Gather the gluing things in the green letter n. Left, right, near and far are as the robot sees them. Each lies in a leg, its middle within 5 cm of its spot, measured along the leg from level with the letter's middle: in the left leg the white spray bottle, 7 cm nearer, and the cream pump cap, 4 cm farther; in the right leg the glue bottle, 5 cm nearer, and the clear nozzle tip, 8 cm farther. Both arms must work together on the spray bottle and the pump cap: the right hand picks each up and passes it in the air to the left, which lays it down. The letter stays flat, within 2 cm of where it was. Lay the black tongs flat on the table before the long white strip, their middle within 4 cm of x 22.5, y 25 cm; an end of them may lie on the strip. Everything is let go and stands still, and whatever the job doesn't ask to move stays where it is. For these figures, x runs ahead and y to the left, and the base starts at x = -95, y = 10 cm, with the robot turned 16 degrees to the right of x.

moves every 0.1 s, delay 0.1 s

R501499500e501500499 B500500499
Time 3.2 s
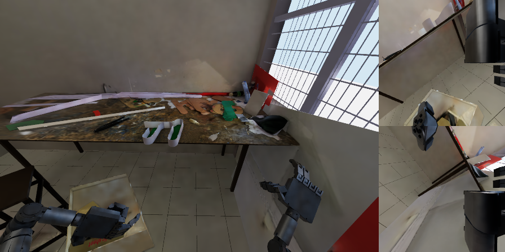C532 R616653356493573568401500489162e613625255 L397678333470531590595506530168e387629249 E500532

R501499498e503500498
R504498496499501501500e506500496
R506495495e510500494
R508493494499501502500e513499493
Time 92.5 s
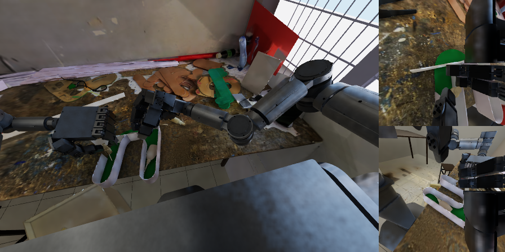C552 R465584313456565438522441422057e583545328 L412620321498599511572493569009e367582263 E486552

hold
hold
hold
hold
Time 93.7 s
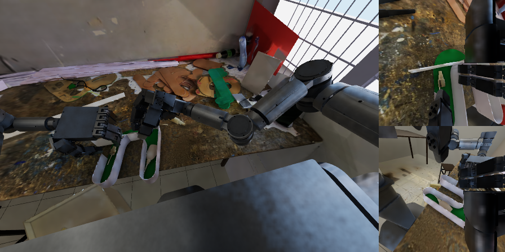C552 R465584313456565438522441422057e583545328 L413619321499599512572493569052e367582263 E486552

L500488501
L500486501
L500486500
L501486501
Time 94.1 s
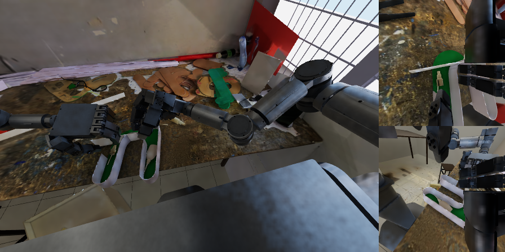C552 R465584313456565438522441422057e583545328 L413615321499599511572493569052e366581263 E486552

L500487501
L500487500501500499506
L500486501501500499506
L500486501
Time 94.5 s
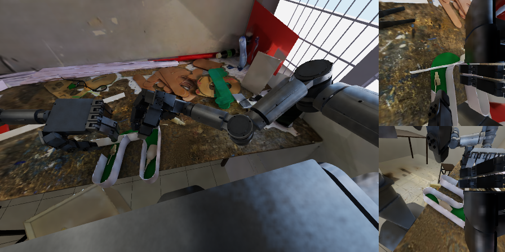C552 R465584313456565438522441422057e583545328 L413609321500599512572492569058e365580262 E486552

L500486500
L500486500
L500487501
L500493500
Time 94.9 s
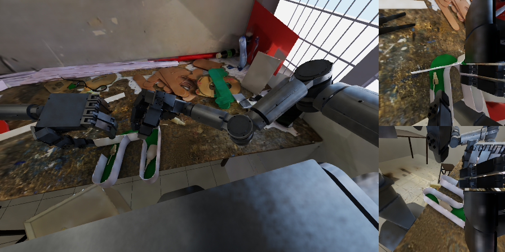C552 R465584313456565438522441422057e583545328 L413603321500599512572492569059e364578263 E486552

hold
hold
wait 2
R500505505501501498500e499501500
R499520519506504494500e493504498
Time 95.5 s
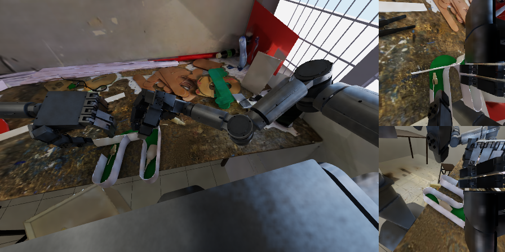C552 R465585313457566439520441422057e581545327 L413602321500599512572492569059e364578263 E486552

R500537536512509488500e485507496
R504548550516513483500e478510493
R510551557519514479500e475512491
R518548560520516476500e473513488
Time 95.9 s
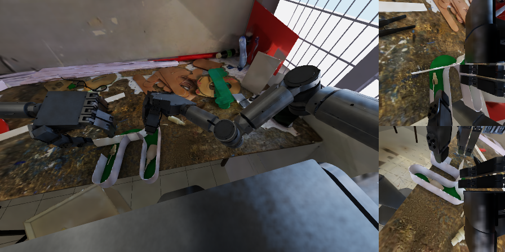C552 R467604335468588465492460408057e574549325 L413602321500599512572492569059e364578263 E486552

R525538558520517476500e472513486
R531526555520516476500e474511485
R531515544517515478500e476510484
R528506533514514482500e480508485
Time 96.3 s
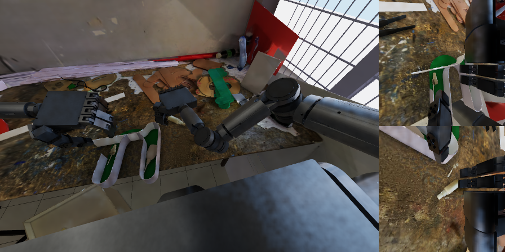C552 R481617359499600498460498408057e563554319 L413602321500599512572492569059e364578263 E486552

R521500522510511487500e484506488
R512499510505506493500e492503493
R504499503502502498500e498501498
hold
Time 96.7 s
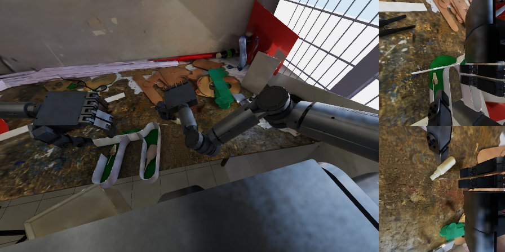C552 R487617365512599507451512413057e558556315 L413602321500599512572492569059e364578263 E486552

hold
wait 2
R501516501e499510499
R502547502500499500500e497530494
R502552500500498499500e497533493
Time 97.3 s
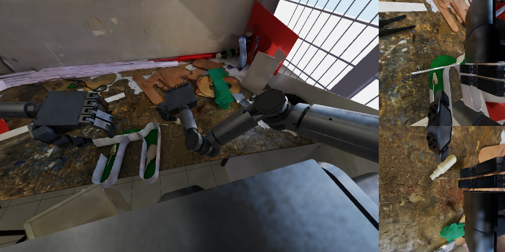C552 R487623366511599508451513414057e558559315 L413602321500599512572492569059e364578263 E486552

R502525499e499516496
R501505499
hold
hold
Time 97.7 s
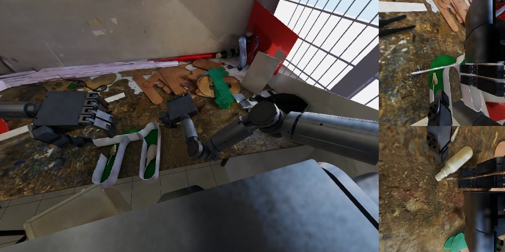C552 R488633366513599508453513413057e557567313 L413602321500599512572492569059e364578263 E486552

hold
R500502501499501500500
R501505501499502500500
R502504502500501500485
R502502503500500500485
R501501502500500500476
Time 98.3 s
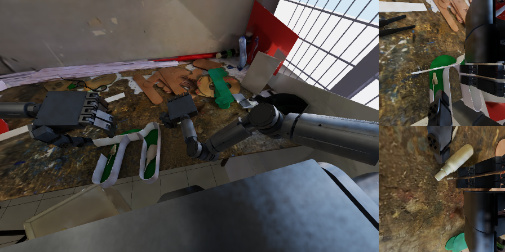C552 R488634366512599507451512414045e557567312 L413602321500599512572492569059e364578263 E486552

R500500500500500500480
R500500500500500500491
hold
hold
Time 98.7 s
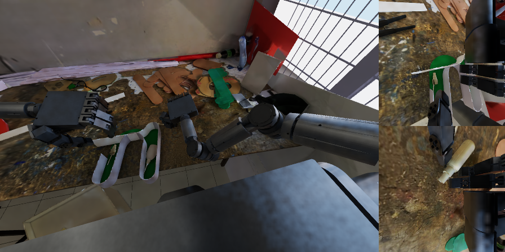C552 R488634366512599507451512414025e557567313 L413602321500599512572492569059e364578263 E486552

hold
R500494500
R500488500
R500485501e505496506
R500486501e505497506
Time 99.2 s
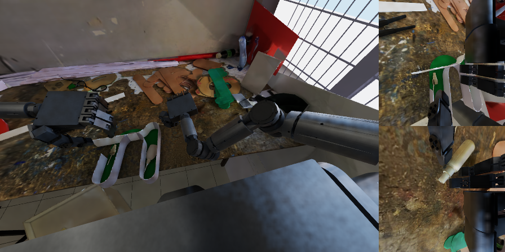C552 R488631366512599507452512413025e557565313 L413602321500599512572492569059e364578263 E486552

R501487500
R500486500
R500486501
R500492500
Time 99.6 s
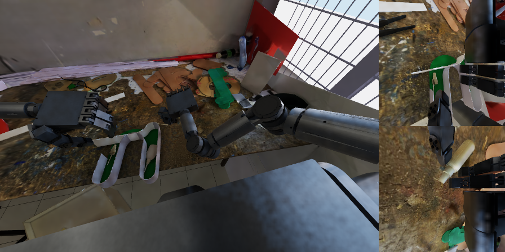C552 R488624366512599507452512413025e559562315 L413602321500599512572492569059e364578263 E486552

R500491500
R500487500
R500486501e504497504
R500486500e504497504
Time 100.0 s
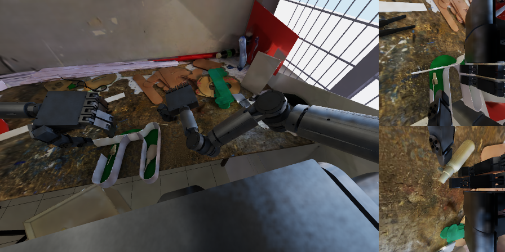C552 R488619367513599507452513413025e560559316 L413602321500599512572492569059e364578263 E486552

R500486500
R500486501
R500486500
R500491500
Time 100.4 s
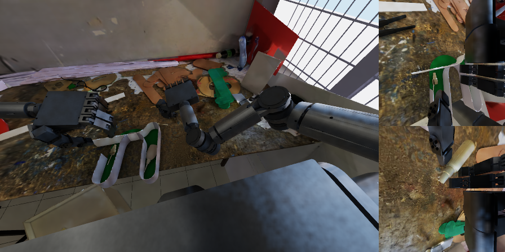C552 R488615366512599507452512413025e561557317 L413602321500599512572492569059e364578263 E486552

R500497501
hold
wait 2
L504496503502500499500e502501502
L515485508509502494500e509505505
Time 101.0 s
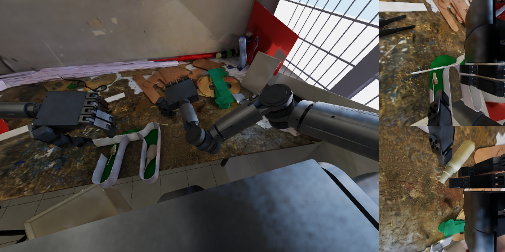C552 R488613367512599507452512413025e561556318 L413601321500599513572491569059e366579263 E486552

L526470513517504489500e516509508
L531458516522504485500e522512510
L529451517526502482500e527514510
L522447517527499481500e528515508
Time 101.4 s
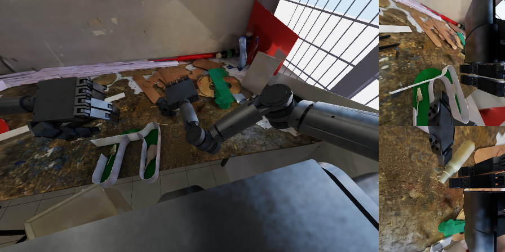C552 R488613367512599507452512413025e561556318 L425584328521587544569455556059e373583266 E486552

L512449514525497481500e527513507
L503457511521495483500e524512504
L498468508515494486500e519510502
L497482504509496492500e512506501
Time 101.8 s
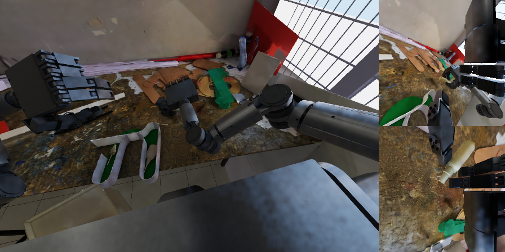C552 R488613367512599507452512413025e561556318 L428566333536561571550424540059e382588268 E486552

L498494502503498497500e504502500
hold
hold
hold
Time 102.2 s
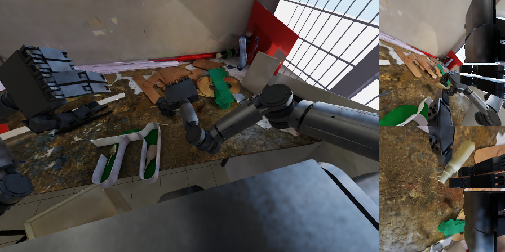C552 R488613367512599507452512413025e561556318 L427564334536558573547421539059e384589268 E486552

hold
R496498499500499502500e500500500
R486494495499496507500e502498502
R474487490498493513500e505495503
R465479486497490518500e507493505
R460473479495487521500e510491507
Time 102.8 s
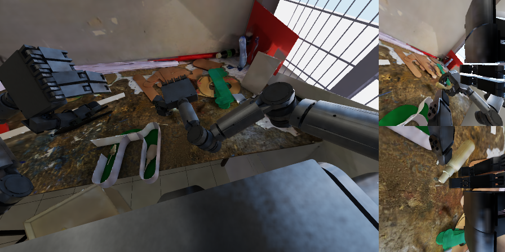C552 R480609363496600505457503410025e562554319 L427564334536558573547421539059e384589268 E486552

R459467472494485522500e512489507
R463463467493484522500e512489507
R468461464493484521500e513489507
R475462465492485519500e511490505
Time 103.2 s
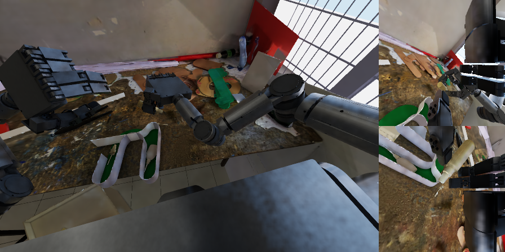C552 R460592348460591487486480403025e567550322 L427564334536558573547421539059e384589268 E486552

R482467468493487516500e510491505
R489474475495491511500e507493503
R494485485497494506500e504496502
R498495495499498502500e502498501
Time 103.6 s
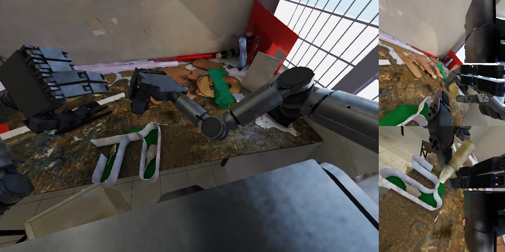C552 R454581336447580473506471404025e571547323 L427564334536558573547421539059e384589268 E486552

hold
hold
hold
hold
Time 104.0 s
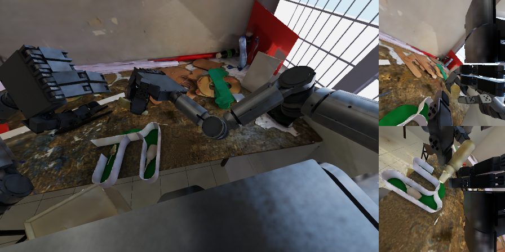C552 R454581336448581472506471404025e571547323 L427564334536558573547421539059e386590268 E486552

L515506505e508501501
L543517514e522506501
L548519514e524506500
L525510505e512502501
L505502500
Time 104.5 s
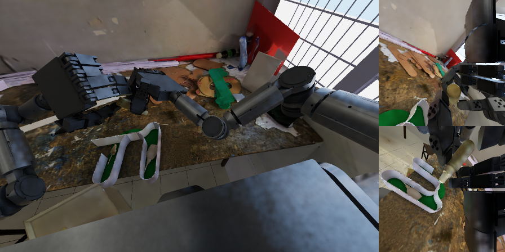C552 R455581336447581473506471404025e571547323 L443570338537558573548421538059e392591269 E486552

hold
hold
hold
L500500500501500500460
L500500500501500500460
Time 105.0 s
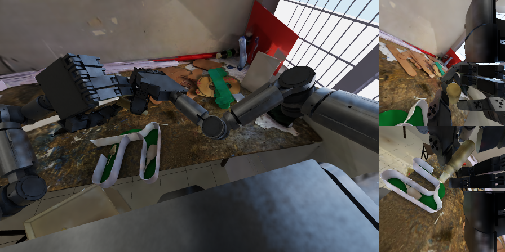C552 R454580336447580472506471405025e571547323 L442570338536557574548421538035e392591268 E486552

L500499500500500500489
hold
hold
hold
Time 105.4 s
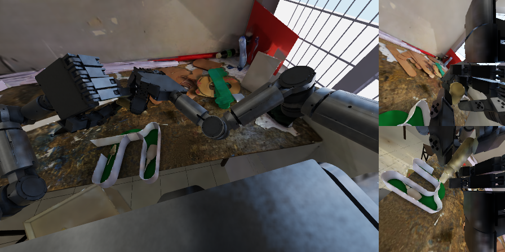C552 R454580336447580472506471405025e571547323 L442570338536557574548421538024e392591268 E486552

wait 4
R500499500500500500540
R500500500500500500540
R500500500500500500512
hold
